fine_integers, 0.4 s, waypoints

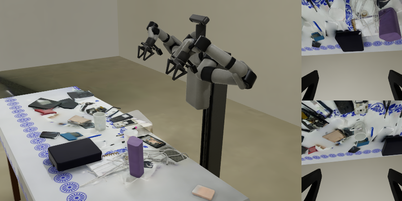R 271 -231 413, 54 7 -84, -7 100 4, 89. L 277 242 422, 56 -8 -82, 4 100 -7, 89. Camera 928 1694 865, -33 -88 -34, -94 35 0
27068,-23139,41317,-725,25643,827,8884,27706,24154,42245,220,25396,-1087,8926

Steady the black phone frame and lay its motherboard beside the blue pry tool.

27068,-23139,41317,-725,25643,827,8883,37735,27175,39145,-455,25606,-3260,8926
